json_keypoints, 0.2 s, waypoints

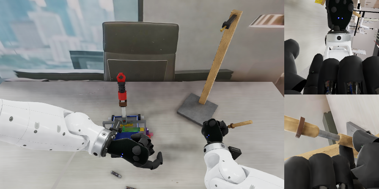R 466 -327 91, 42 -56 -71, -89 -10 -45, 10, tips -11 -139 187, -4 -152 186, -19 -117 104, -8 -115 99, 5 -116 88. L 340 -59 165, 37 -60 -71, -51 -77 39, 30, tips -20 136 200, -15 169 193, -13 122 113, 1 121 103, 13 122 90. Camera 90 -16 695, 69 -1 -73, -2 -100 0
{"right": {"points": [415.6, -259.2, 175.9, 479.5, -325.5, 97.5, 453.1, -328.5, 84.2], "thumb": [-10.9, -139.0, 187.4], "index": [-4.3, -152.5, 186.0], "middle": [-19.1, -117.4, 104.4], "ring": [-8.4, -115.4, 98.6], "little": [4.8, -116.2, 87.9]}, "left": {"points": [296.0, 13.3, 250.1, 327.3, -78.0, 174.6, 352.5, -39.9, 155.3], "thumb": [-20.4, 136.4, 200.0], "index": [-14.7, 168.8, 193.4], "middle": [-13.0, 121.9, 113.4], "ring": [1.2, 121.1, 102.7], "little": [13.2, 122.0, 90.4]}}

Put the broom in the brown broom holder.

{"right": {"points": [404.5, -230.9, 166.7, 468.3, -303.5, 95.0, 450.7, -308.1, 86.8], "thumb": [-11.1, -138.9, 187.4], "index": [-4.4, -152.7, 186.2], "ring": [-8.5, -115.4, 98.5]}, "left": {"points": [296.0, 13.3, 250.1, 327.6, -77.5, 174.3, 352.2, -40.4, 155.5], "thumb": [-20.8, 135.9, 200.2], "index": [-14.4, 168.4, 193.2]}}
